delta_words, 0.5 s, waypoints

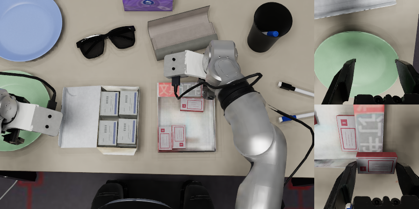R 114 858 260, 0 100 0, 3 0 100, 53. L -278 826 160, 0 100 -1, -19 -1 -98, 57. Camera 905, 0 97 24, 100 0 0

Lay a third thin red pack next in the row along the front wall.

R left 4 up 31 near 10 tipnear 2 ccw 1 close 15 L right 0 tipaway 0 close 1
